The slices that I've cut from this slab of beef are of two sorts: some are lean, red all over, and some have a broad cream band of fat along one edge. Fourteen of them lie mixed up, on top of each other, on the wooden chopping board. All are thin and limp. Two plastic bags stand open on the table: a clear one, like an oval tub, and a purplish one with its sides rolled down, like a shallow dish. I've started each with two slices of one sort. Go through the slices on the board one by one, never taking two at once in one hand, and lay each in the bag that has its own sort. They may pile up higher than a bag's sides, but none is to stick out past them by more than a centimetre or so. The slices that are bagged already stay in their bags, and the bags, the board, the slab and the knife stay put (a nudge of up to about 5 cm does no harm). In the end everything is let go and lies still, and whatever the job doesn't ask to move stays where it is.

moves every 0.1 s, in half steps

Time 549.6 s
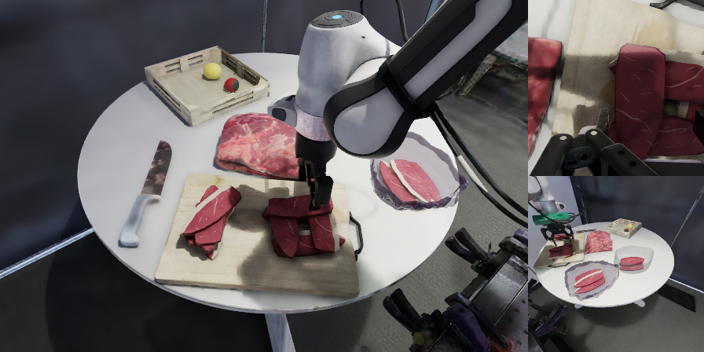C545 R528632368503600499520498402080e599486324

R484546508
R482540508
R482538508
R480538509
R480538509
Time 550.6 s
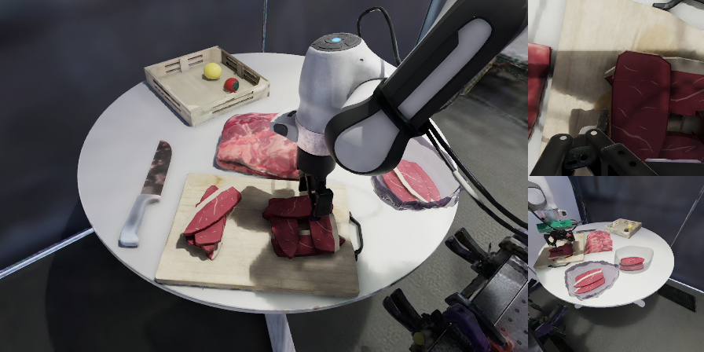C545 R529639368503600499521498402080e596490327

R477520512
R477518512
R477518512
R480518509
R487514506
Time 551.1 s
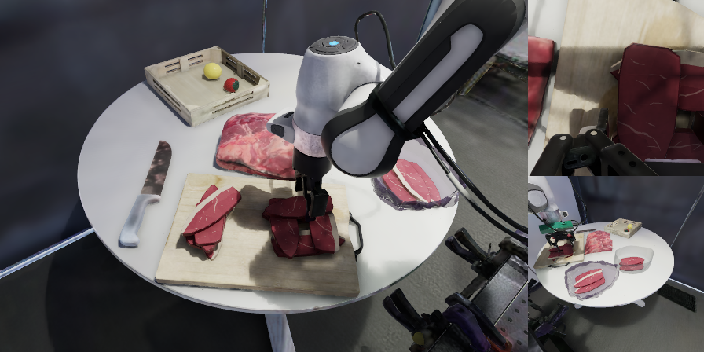C545 R527641369501600499520499402080e595491328

R492508503
hold
hold
R502494499
R502496499
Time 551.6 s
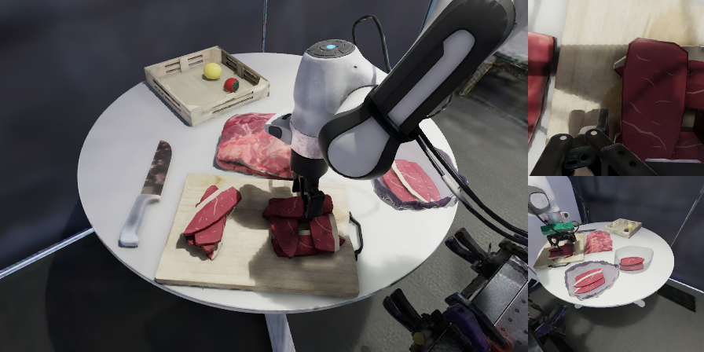C545 R526642370501600499520499402080e594492329

R503496497
R503496497
R503496497
R504496499
R504496499
R504496499
R504496499
R504496499
R504496499
R504496499
R503498497
R505498496
R505500496
R503500497
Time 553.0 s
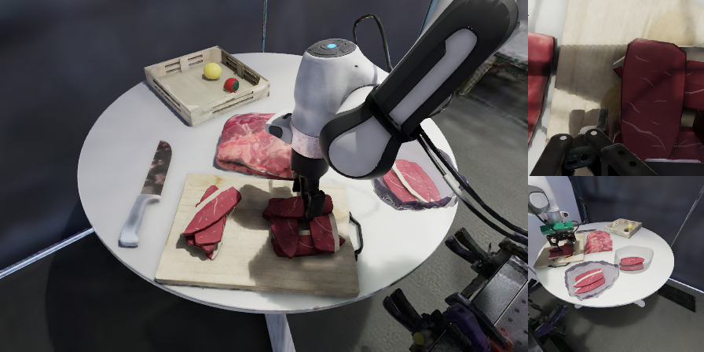C545 R526642369501600500520499402080e594492329

hold
hold
hold
hold
R500500500500498500460
R500500500500498500460
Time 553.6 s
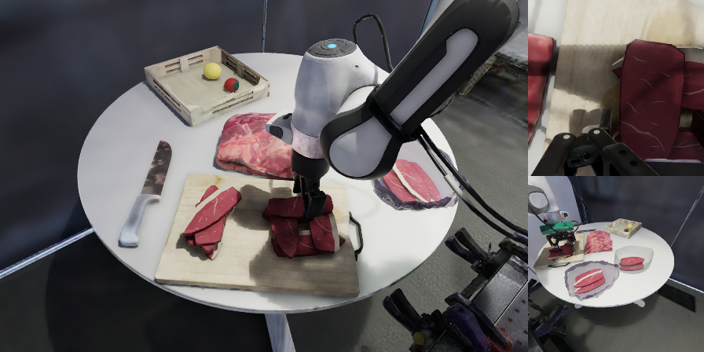C545 R527642369501600500520499402071e594492329

R500500500500498500460
R500500500500500500461
R500500500500500500471
R500500500500500500471
R500500500500500500471
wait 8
R500488500
R500476500
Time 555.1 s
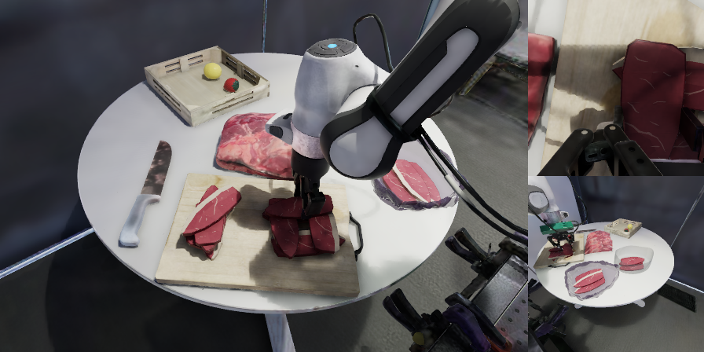C545 R527642369501600500520500402056e594492329

R500448500
R502424499
R504406499
R508396499
R514396504496508499490
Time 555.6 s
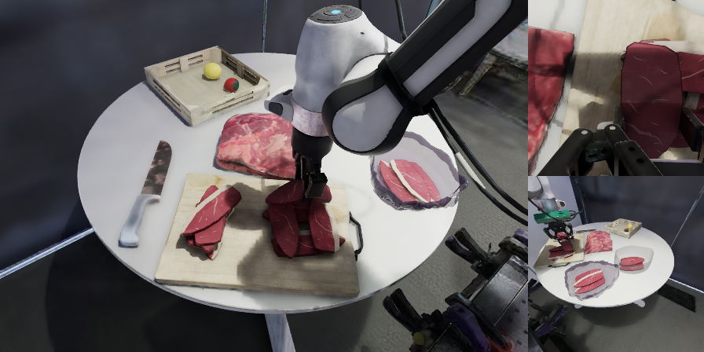C545 R526628371501600502519502402056e600485323

R518400509496512499490
R525408519494520500490
R531416528494526502490
R537430540494536502490
R540442550494544502490
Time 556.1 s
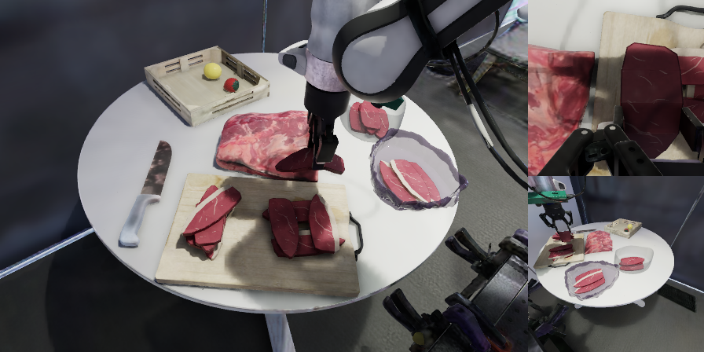C545 R531612378501600502505502400056e607479317

R544460559496550501490
R542472566496552501490
R539484571494554502490
R538490574494556502490
R535494577494556502490
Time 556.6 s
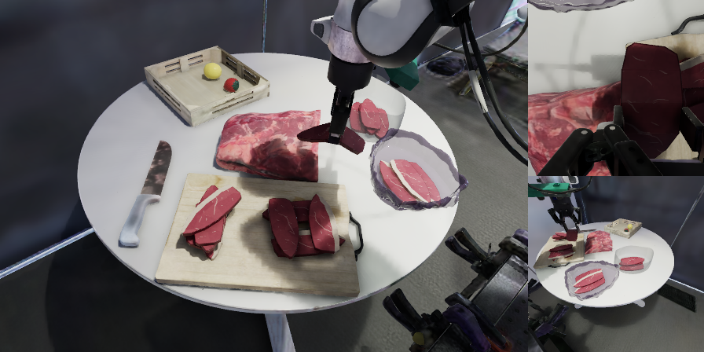C545 R541608390501600502476503403056e610477317

R534500579494556502490
R530504581492556503490
R529508583492556503490
R527512586492556503490
R527512586494556502490
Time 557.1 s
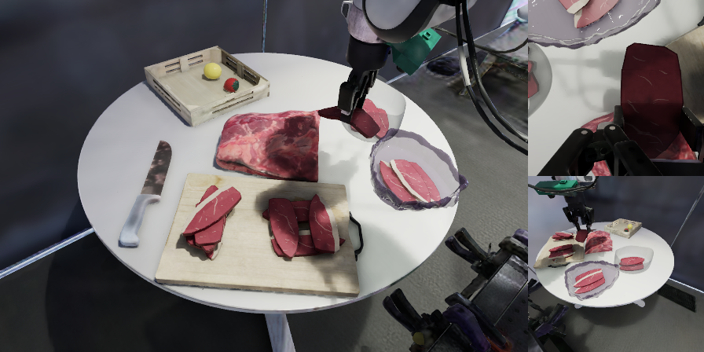C545 R552606406502600502442503419056e612479321

R527514586494556502490
R527512586495556504490
R528512588493556504490
R529512590493556504490
R529514590492556503490
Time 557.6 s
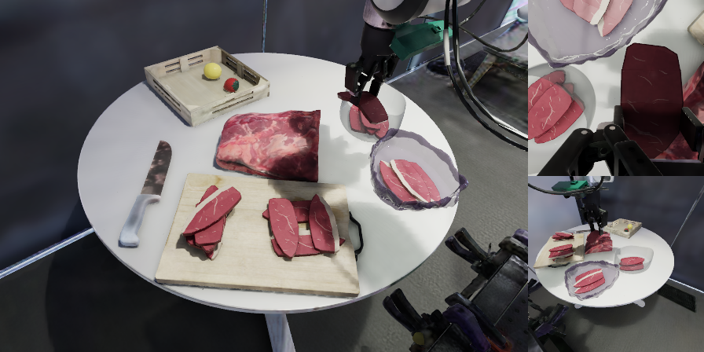C545 R562606421502600502417502444056e611482327

R528514592494556502490
R527516590494556502490
R527516590495556504490
R528516592495556504490
R529516591495556504490
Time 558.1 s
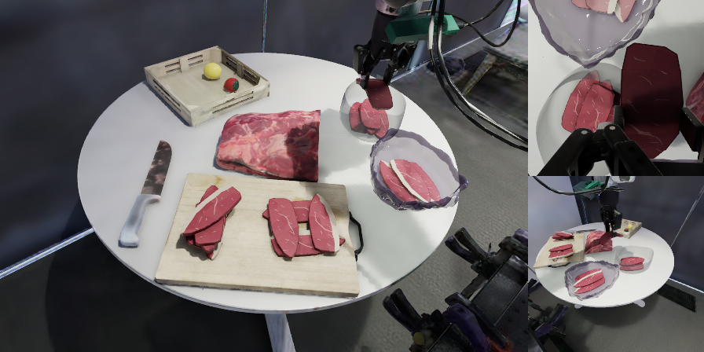C545 R571606436502600502403502476056e611487334

R530518593495552504490
R528522594495548504490
R528530592495540504490
R528538592495534504490
R524554587495526504490
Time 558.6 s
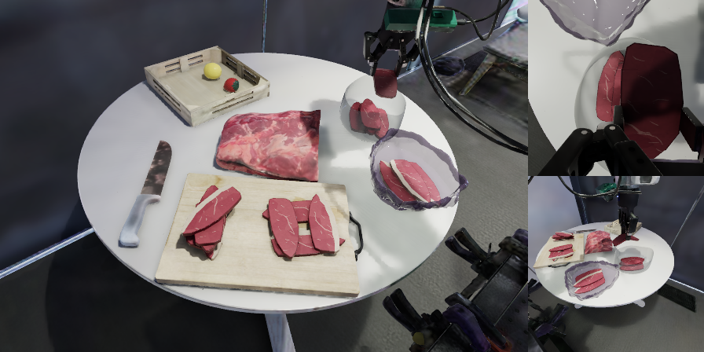C545 R581607451502600502400502502056e611494342

R522566583495520504490
R513584569495514504490
R506596559495508504490
R495606542495504504490
R488610532495502504490
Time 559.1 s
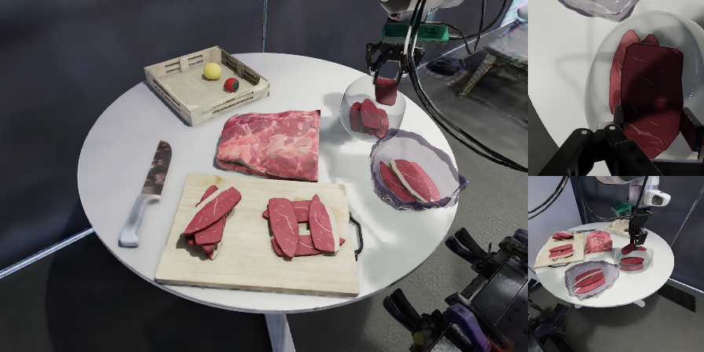C545 R587620459503600500400503509056e610505351

R483606525
R481598525500500506490
R481584524500500506490
R480562522501500508490
R480552522501500508490
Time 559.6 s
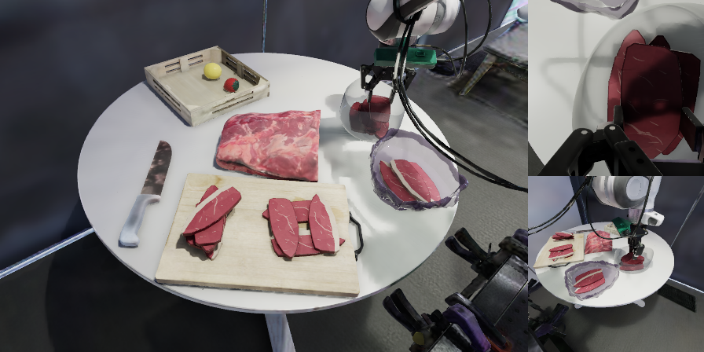C545 R587633460504600498401504509056e609514355

R481546519501502508490
R483546519501502508490
R482546517503500508490
R482544517503500508490
R482544515501500508490
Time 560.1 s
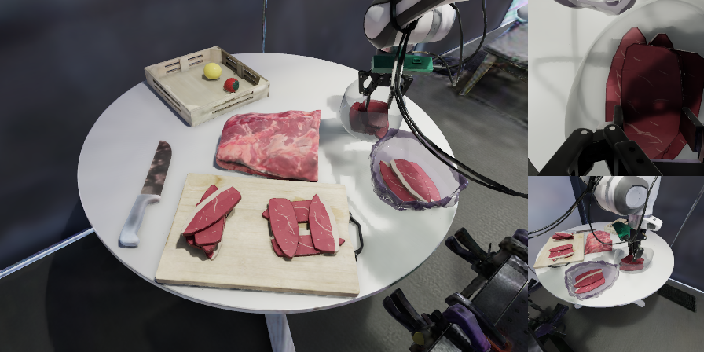C545 R587637461504600499401504509056e608516356

R482542515501500508490
R482542517501500508490
R482536517501500508490
R484532514501500508490
R484526514501500508490
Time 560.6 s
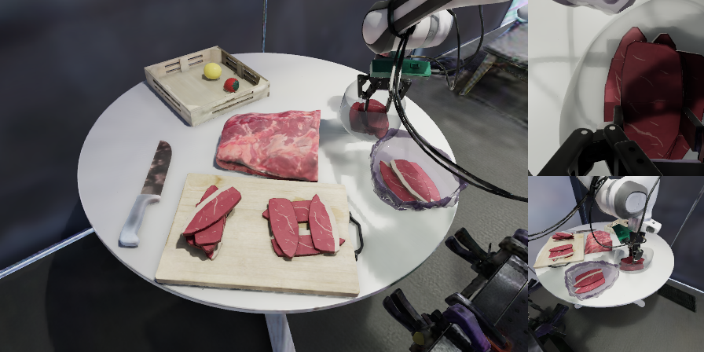C545 R586640461504600499401504509056e608518357

R484524514501500508490
R484524514501500508490
R484524514501500508490
R487522513500500506490
R491516510
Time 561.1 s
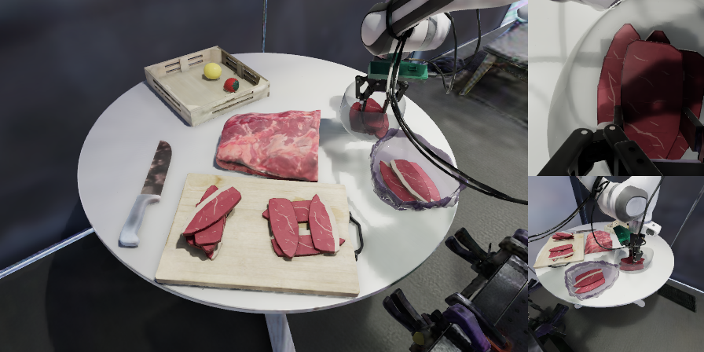C545 R585642462501600499401501510056e608520358

R494508506
R497500503
hold
R499496498
R501496496
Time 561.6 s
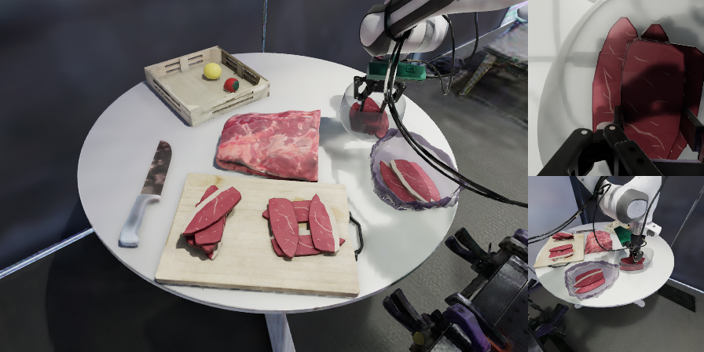C545 R584643463500600499400500510056e608522359

R502498495
R502498495
R502498495
R502498495
R502498495
R502498495
R502498495
R502498495
R502498495
R502498495
R502498495
R502498495
R502498495500500500524
R501498496500500500524
R501496497500500500524
R499496498500500500515
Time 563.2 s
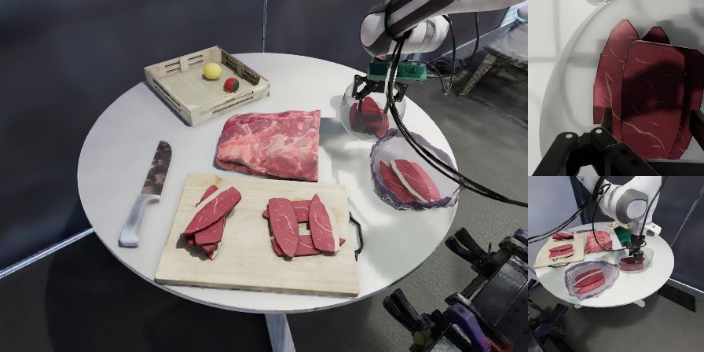C545 R584643463500600499400500510077e609522359

R499498498500500500506
hold
hold
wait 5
R499488503
R499476503
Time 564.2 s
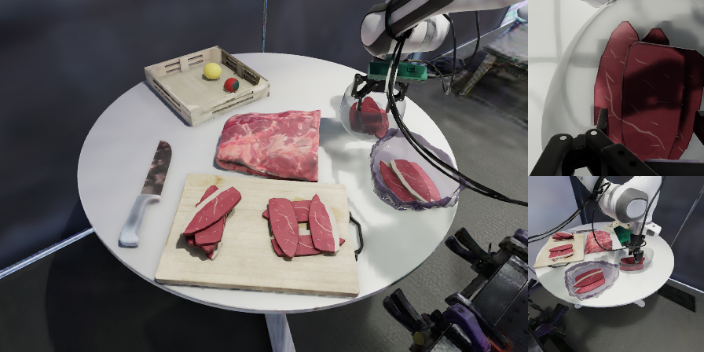C545 R584642462500600499400500510080e609521358

R498450501
R499426498
R498412488
R497404478
R491408463
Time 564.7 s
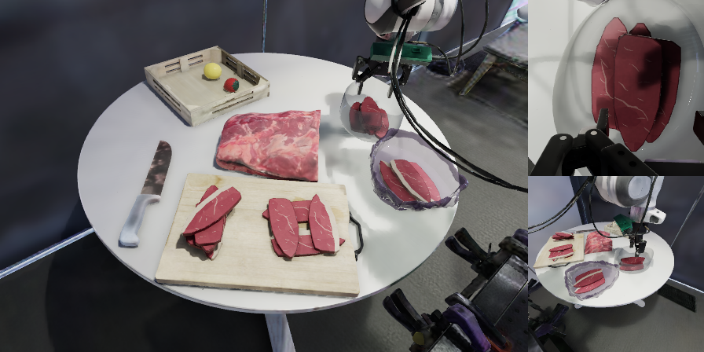C545 R582629463498600500400498509080e609514355

R487416450
R478434436496500495500
R474446424498500494500
R469464417498502494500
R468474414500502494500
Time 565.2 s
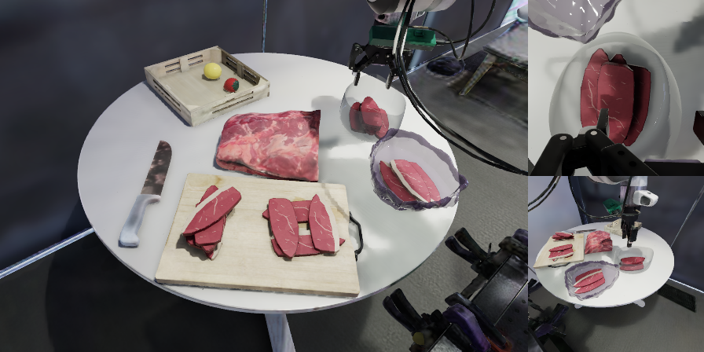C545 R575618452497600498400498506080e608502347

R469486416502502493500
R468492420504500492500
R469496424504500494500
R468496426504498494500
R466494427504498494500
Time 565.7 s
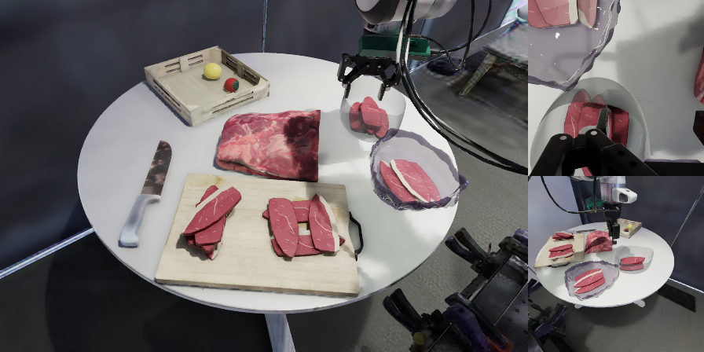C545 R565617436498600496400499503080e605494339

R464494428505498496500
R461492429507500496500
R459492430507500496500
R459492431507498496500
R459492431506498498500
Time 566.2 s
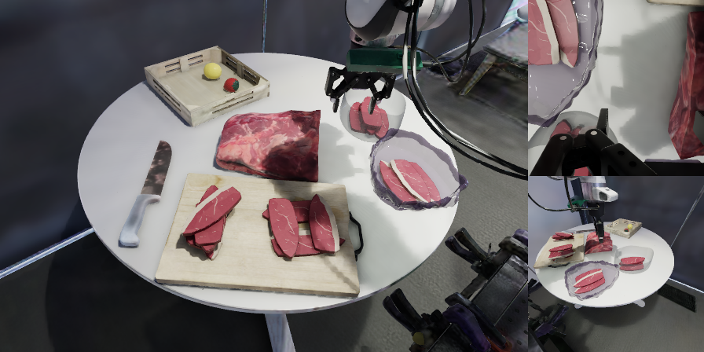C545 R556617421499600496400499499080e603489332

R460494433506498498500
R460494433508498497500
R458492434508500497500
R456492435508500497500
R454492435506498498500
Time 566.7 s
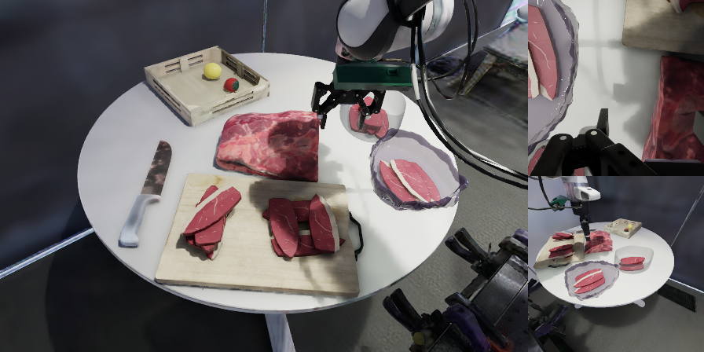C545 R547617405500600496400499495080e602485325

R455492437506498498500
R456492439508498497500
R454492440508498497500
R453492438508500499500
R451492439506500500500
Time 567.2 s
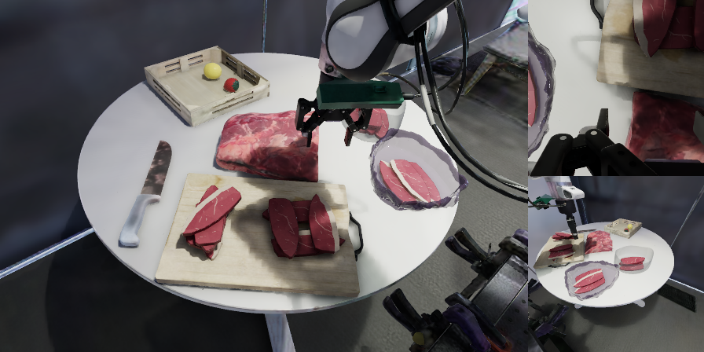C545 R537617390500600496400500490080e601482319

R452494440506500500500
R452494440506498500500
R451496443508498499500
R450498441508498499500
R450504441508500499500
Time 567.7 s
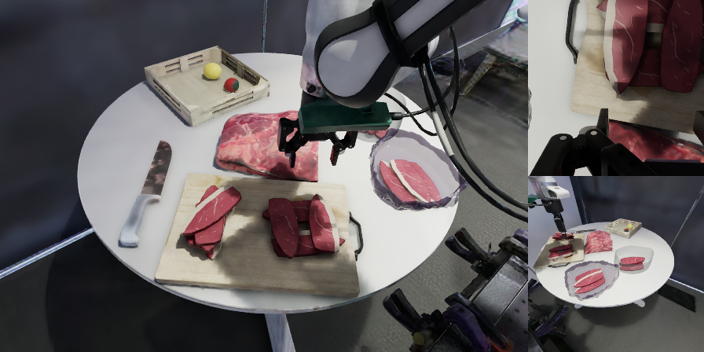C545 R528618376500600496401500486080e600481315

R448508442506500500500
R463504466506502500500
R468510475506502500500
R471514483506502500500
R468520481506504500500
